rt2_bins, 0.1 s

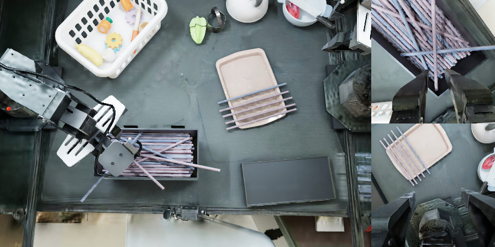R 54 -279 278, 10 34 -94, 96 -27 0, 62. L -156 173 186, -13 -16 -98, -76 65 0, 20. Camera -250 -8 838, 21 3 -98, 1 -100 -3

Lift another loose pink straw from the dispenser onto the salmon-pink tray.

0 128 128 128 128 128 128 0 128 128 127 128 128 128 169
